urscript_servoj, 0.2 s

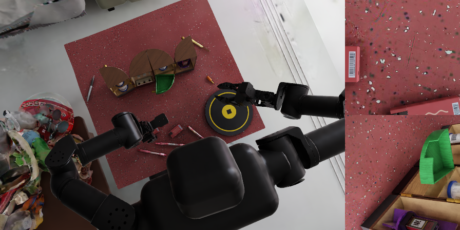R joints -1 -88 59 -115 -46 -17 3, 305 -251 143, 53 63 -57, 76 -64 0, 39. L joints -65 41 -107 -116 55 61 4, 268 101 19, 2 -18 -98, -99 -12 0, 53. Camera 138 42 1349, 12 -5 -99, -38 -92 0
servoj([-0.0200, -1.5310, 1.0352, -2.0115, -0.8020, -0.2917, 0.0443]) # right
rq_move(149) # right
servoj([-1.1346, 0.7130, -1.8611, -2.0196, 0.9613, 1.0625, 0.0633]) # left
rq_move(112) # left

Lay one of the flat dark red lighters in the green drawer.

rq_move(150) # right
servoj([-1.1222, 0.7041, -1.8688, -1.9997, 0.9484, 1.0486, 0.0619]) # left
rq_move(212) # left
